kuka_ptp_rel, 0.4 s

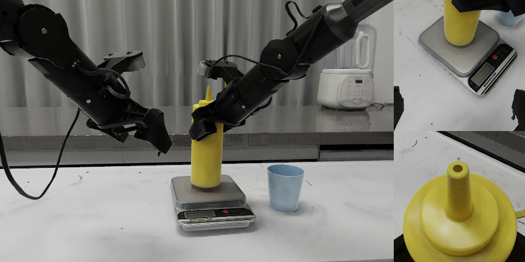R joints 39 86 -50 -2 5 2, 328 -26 160, 59 50 -63, 65 -76 0, 62. L joints -43 59 -34 -1 24 -1, 209 91 170, 52 -48 -71, -68 -73 0, 98. Camera -285 19 291, 98 -4 -21, -4 -100 0

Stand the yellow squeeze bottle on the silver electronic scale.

R: PTP_REL {A1 -0.04, A2 0.06, A3 0.03, A4 0.00, A5 -0.07, A6 -0.03}
R: GRIP(51.9)
L: GRIP(99.0)
